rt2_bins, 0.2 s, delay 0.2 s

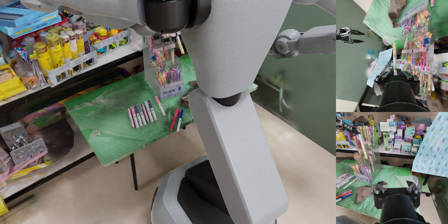R 313 -328 208, 81 22 -55, 28 -96 4, 90. L 450 -95 343, 52 -70 -50, 61 71 -35, 12. Camera -542 531 968, 61 -37 -70, -52 -86 0

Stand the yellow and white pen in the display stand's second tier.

0 128 128 128 128 128 128 0 128 129 127 130 124 127 255
